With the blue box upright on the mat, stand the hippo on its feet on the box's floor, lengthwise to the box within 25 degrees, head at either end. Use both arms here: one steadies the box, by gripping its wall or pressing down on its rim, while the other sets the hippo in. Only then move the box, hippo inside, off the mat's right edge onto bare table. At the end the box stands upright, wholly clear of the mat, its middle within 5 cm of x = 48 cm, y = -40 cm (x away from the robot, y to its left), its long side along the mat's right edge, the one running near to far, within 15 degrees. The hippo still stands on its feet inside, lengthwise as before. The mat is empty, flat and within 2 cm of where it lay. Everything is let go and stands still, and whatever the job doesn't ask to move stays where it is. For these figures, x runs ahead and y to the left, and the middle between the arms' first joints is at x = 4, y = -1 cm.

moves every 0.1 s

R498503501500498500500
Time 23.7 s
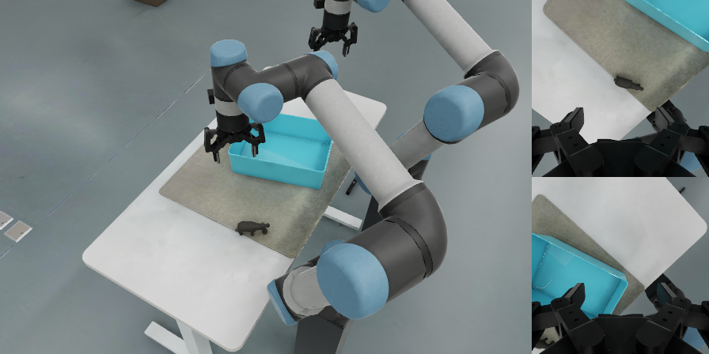C549 R551691541498600501597501523085 L482697436501600496597500524085

R491511503499492500500
R482524504499484500500
R473538505498475501500
R467549503497469501500
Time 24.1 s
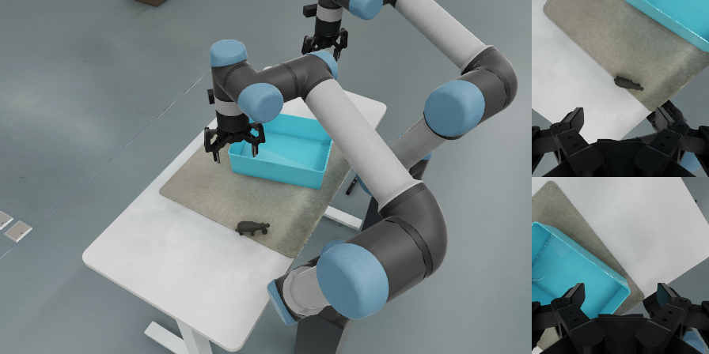C549 R544700543497600499590503544085 L482697436501600496597500524085

R463557500497464501500
R462562494497462501500
R464564489497461501500
R468563485496463501500
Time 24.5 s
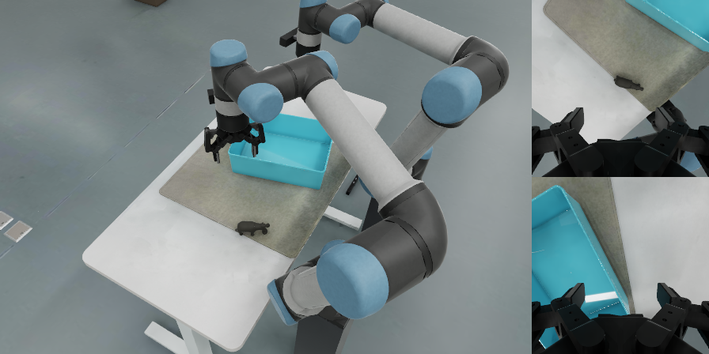C549 R531721541497600495560506580085 L482697436501600496597500524085

R473559482497466502500
R479552482497471502500
R485540484498477501500
R492526489498485500500
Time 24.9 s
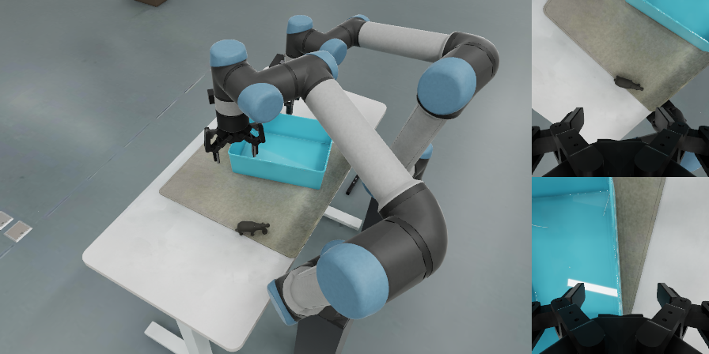C549 R523738535497600491529509595085 L482697436501600496597500524085

R497513493499493500500
R500506497
R501503498
R501503498
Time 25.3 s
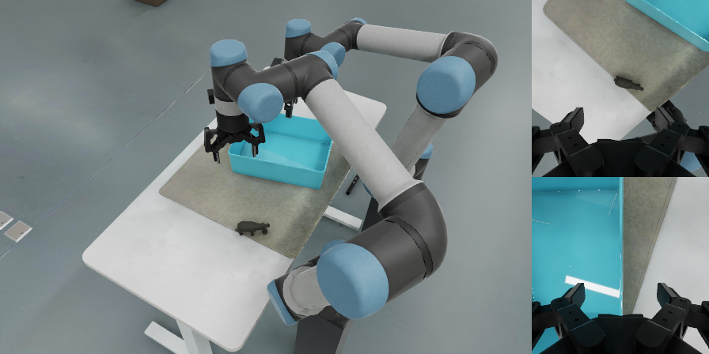C549 R522740535497600491525510596085 L482697436501600496597500524085

R501503498
R501502499
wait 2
L500502500500499500500
L500506500500496500500
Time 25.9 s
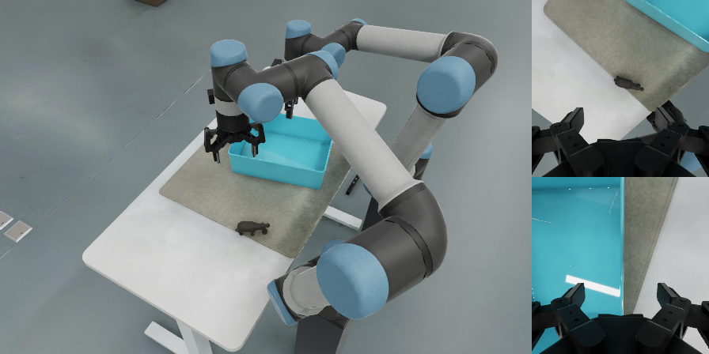C549 R523740534498600491525510596085 L482697436501600496597500524085

L500513500500491500500
L500520500500485501500
L500527500500480501500
L501532499501477501500
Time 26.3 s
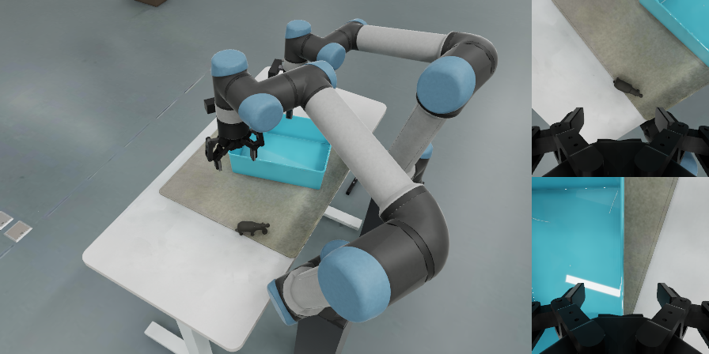C549 R523740534498600490525510596085 L482702436500600496592501540085

L502537498501474500500
L503540497501472501500
L503543496500470501500
L504544494501470501500
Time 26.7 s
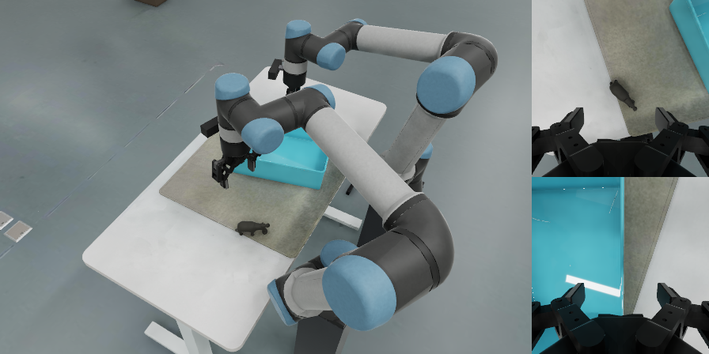C549 R523740534498600490525510596085 L483718436500600498570502572085

L504545493501469500500
L505544492501470500500
L505543492500470500500
L506540491500472500500
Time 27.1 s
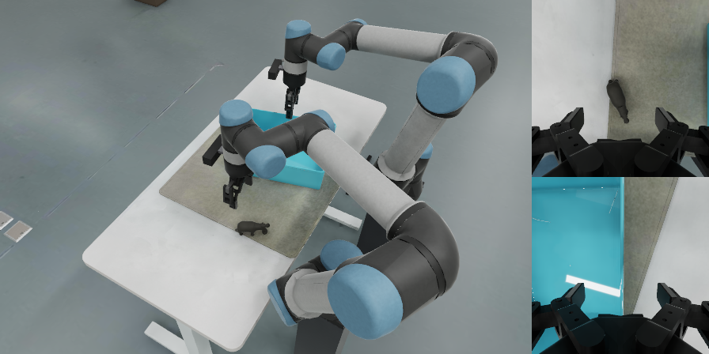C549 R523740534498600490525510596085 L484732434500600499542501591085

L506537491500475500500
L506532491501478500500
L506527492501482500500
L505521493500486500500
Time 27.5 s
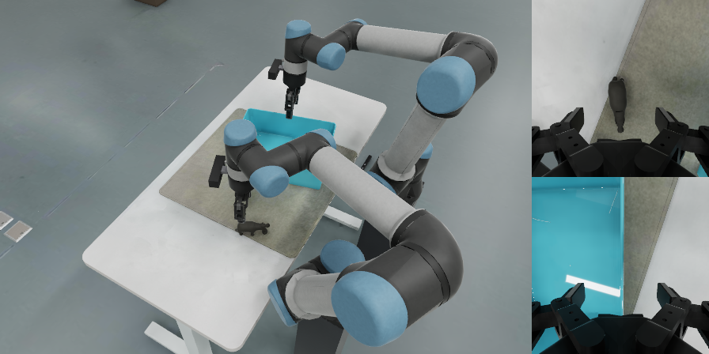C549 R523740534498600490525510596085 L486744431500600500512500599085

L503514495500492500500
L501507497500496500500
L501503499
L501502499
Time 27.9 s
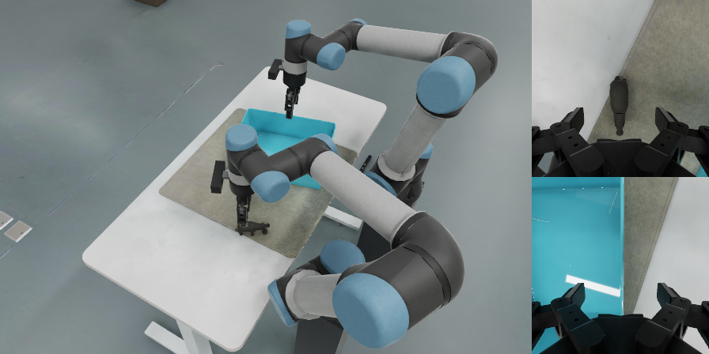C549 R523740534498600490525510596085 L487746430500600501507499600085

L501502499
L501502498
hold
hold
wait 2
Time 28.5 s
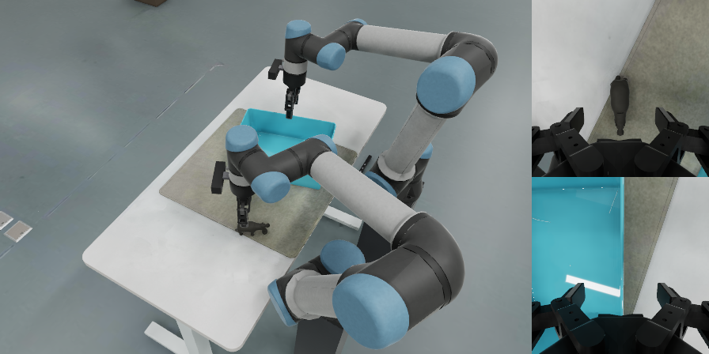C549 R523740534498600490525510596085 L487747430500600500506500600085

R500504500500500500482 L501506500499500500490
R500508500500500500482 L501511500499500500490
R499511500500500500464 L501515500500500500480
R499510500500500500479 L500515500500500500489
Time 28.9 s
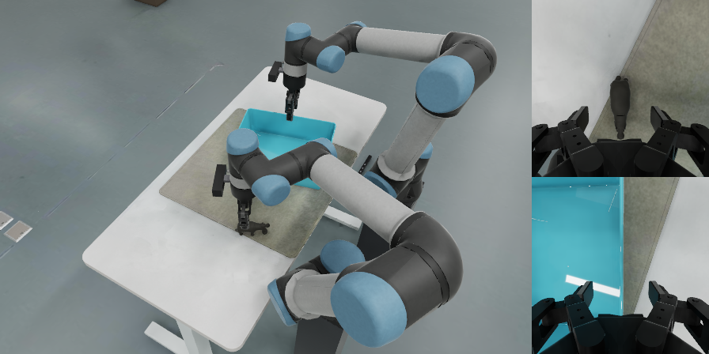C549 R523743534498600490525510596058 L487750430500600500506500600069

R499507500500500500482 L500510500500500500490
R500506500500500500487 L500509500500500500490
R499507500500500500489 L500509500500500500490
R499508500500500500490 L501510500500500500490
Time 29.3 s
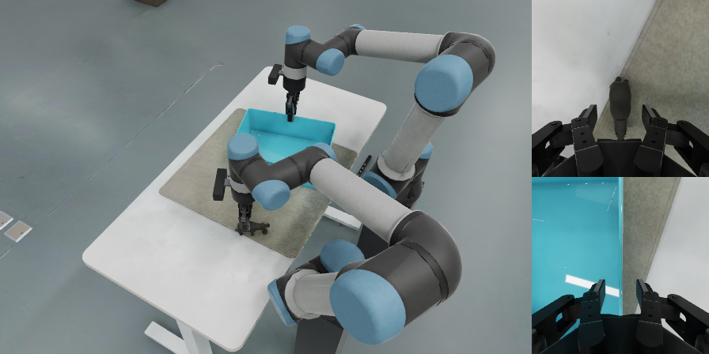C549 R523745534498600490525510596037 L487754430500600500506500600055

R499507500500500500491 L500509500
R499506499500500500492 L500509500
R499506499500500500492 L500509500
R499505499 L500508500
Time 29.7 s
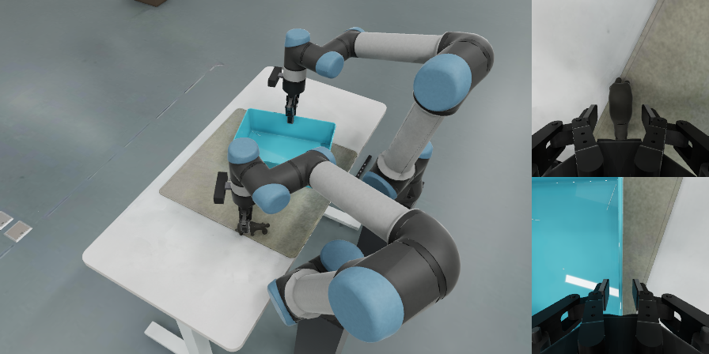C549 R523748534498599490525510596029 L487757430500600500506500600054

R499505500500500500491 L500507501500500500495
R499504500500500500491 L500506501500500500495
R499505499500500500492 L500506500500500500495
R499504499 L500505500
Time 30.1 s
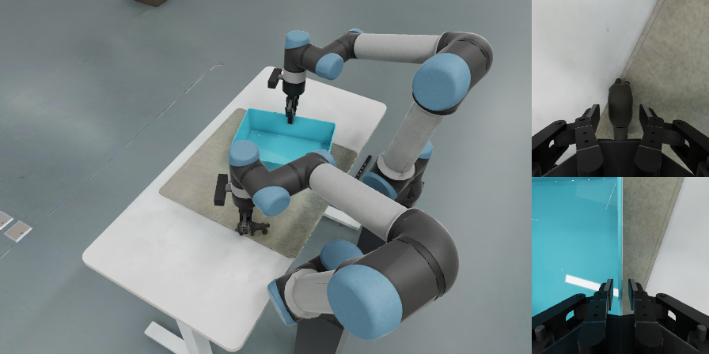C549 R523749534498599490525510596020 L487759430500600500506500600048

R499504499 L500505500
R499503500 L500504501
R499502500 L500504501
R499502500500500500493 L500504501
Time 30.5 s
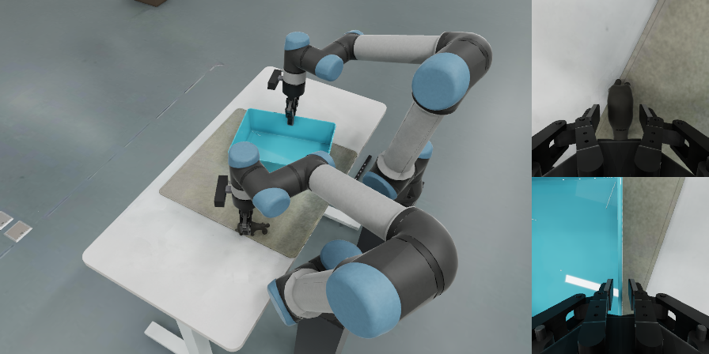C549 R523750534498599490525510596019 L487760430500600500506500600048

R499502499500500500493 L500503500
R499503499500500500493 L500503500
R499502500 L500503500
R499502500 L500504500
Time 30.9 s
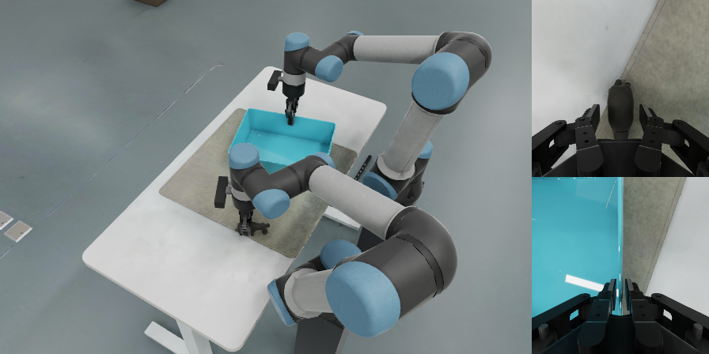C549 R523751534498599490525510596012 L488761430500600500506500600048

R499502500 L500503501
R499502500 L499503501
R499502500 L499503501
R500502499 L500504500
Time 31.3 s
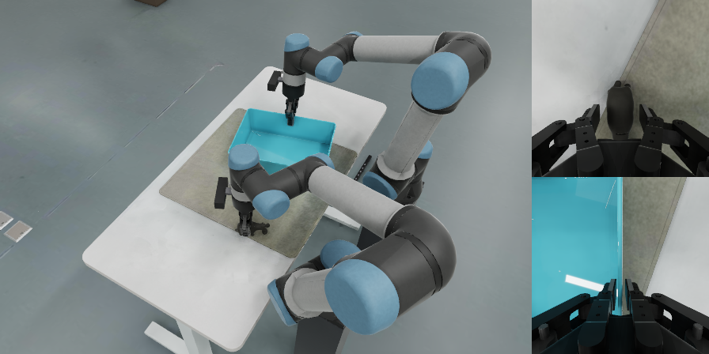C549 R523751534498599490525510596012 L487762430500600500506500600048

R500503499 L500503500
R499502500 L500502500
R499501500501500501488 L500501500500500500460
R499501500501500501488 L500500500500500500460
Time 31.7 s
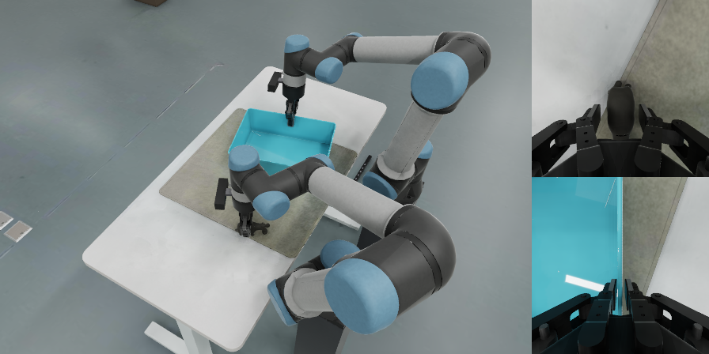C549 R523752534498599490525510596008 L487763430500600500506500600039

R499500500501500500489 L500500501500501500460
L500500501500501500468
L500500501500500500468
L500500500500500500468
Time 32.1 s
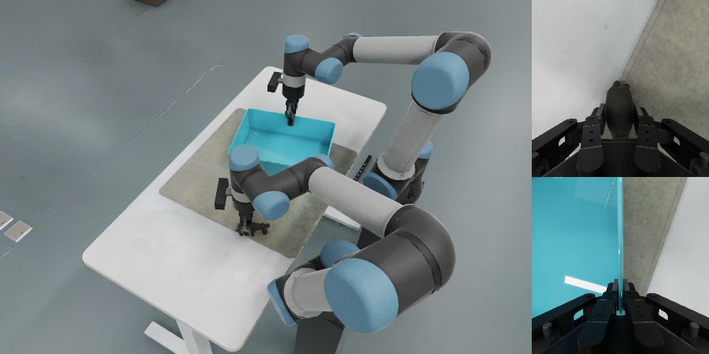C549 R523752534498600491525510596004 L488763430500600500507500600032

hold
L500491501
L500483502
L500469512
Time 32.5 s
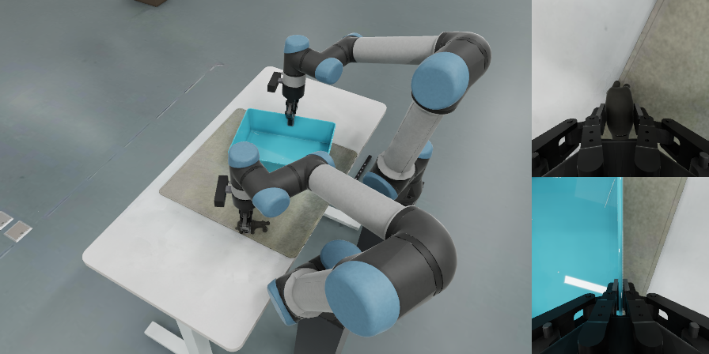C549 R522752534498600491525509596004 L488759430500600500507500600032

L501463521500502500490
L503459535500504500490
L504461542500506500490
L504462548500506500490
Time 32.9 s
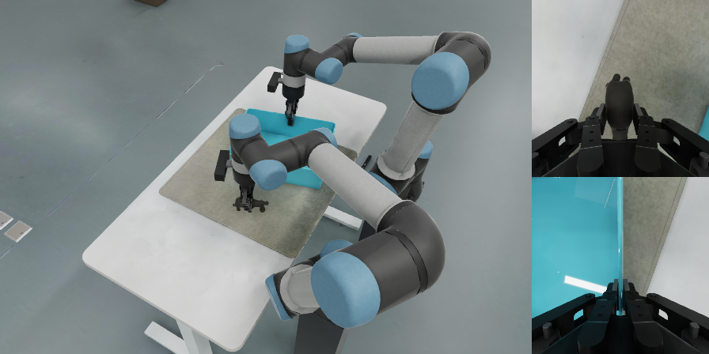C549 R522752534498600491525509596004 L489746443500600500512500599028

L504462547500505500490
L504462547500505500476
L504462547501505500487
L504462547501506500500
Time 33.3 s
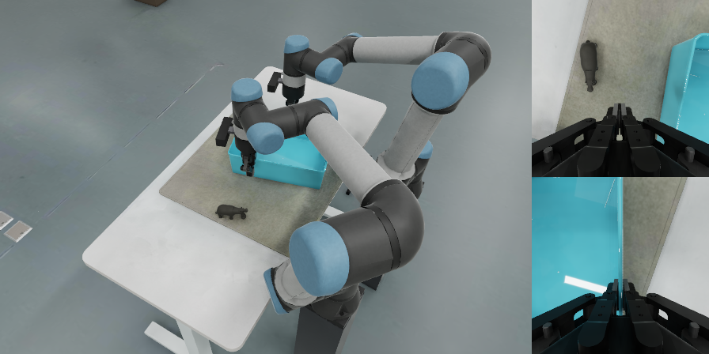C549 R522752534498600491525509596004 L490732460500600500519500598001

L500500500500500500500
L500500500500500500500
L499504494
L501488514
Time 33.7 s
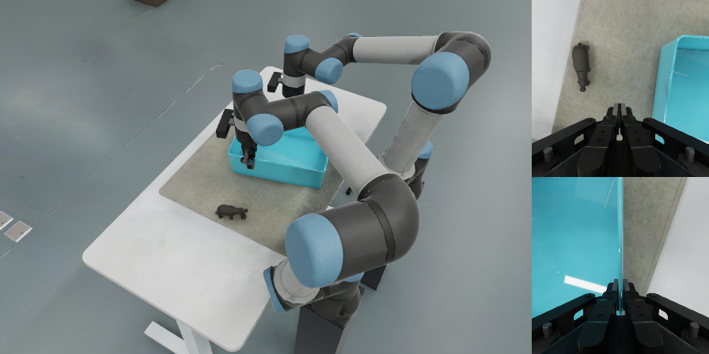C549 R522752534498600491525509596004 L490731462500600500520500598001

hold
hold
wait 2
L500499499500500500540
L500499499500500500540
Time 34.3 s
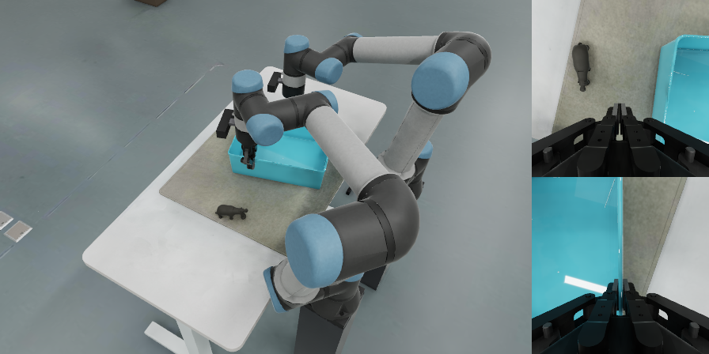C549 R522752534498600491525509596004 L490731462500600500520500598009

L500499500500500500540
L499500500500500500540
L499500500500500500534
L500500500500500500522
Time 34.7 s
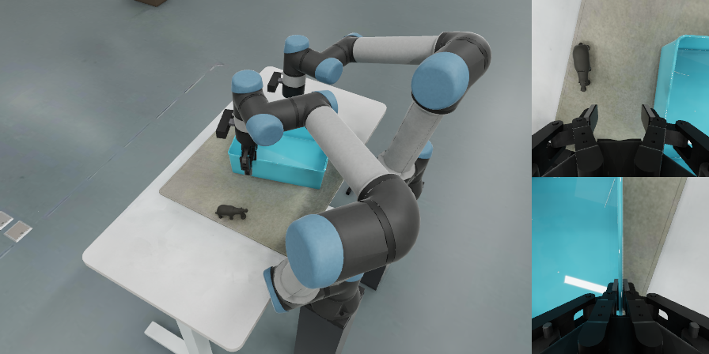C549 R522752534498600491525509596004 L490731462500600500520500598057

L500500501500500500509
hold
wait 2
L487510492
L459532471500499500500
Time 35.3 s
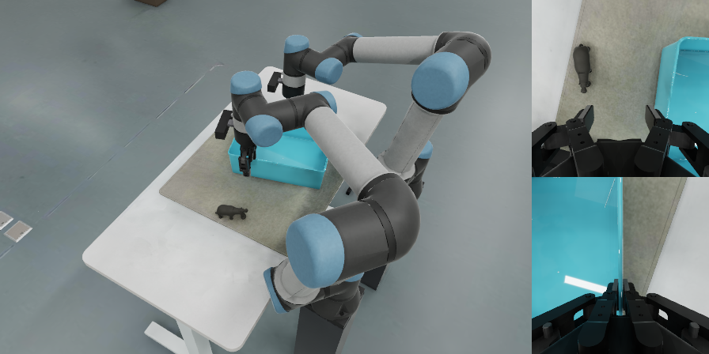C549 R522752534498600491525509596004 L487733460500600500520500598062

L438553446500498500500
L445550444
L473528467
L493509490
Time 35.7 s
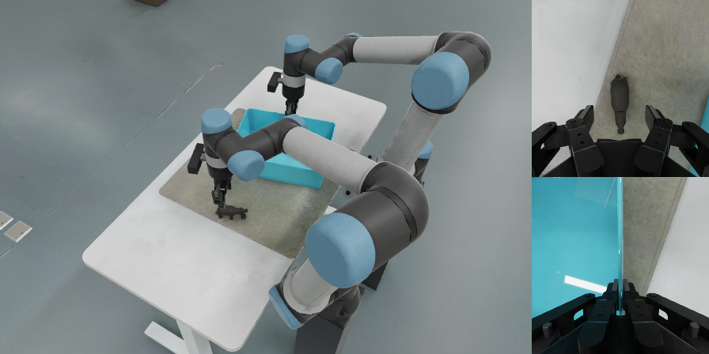C549 R522752534498600491525509596004 L471746445500600501518499598062

L501502499
L501502499
L501502499
L501502499
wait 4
L500506500500499500500
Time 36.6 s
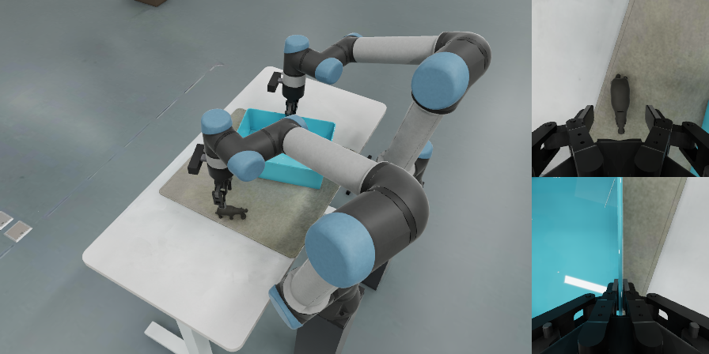C549 R522752534498600491525509596004 L471747445500600500518500598062

L500511500
L500515500500499500494
L500514500500500500494
L500510500500500500494
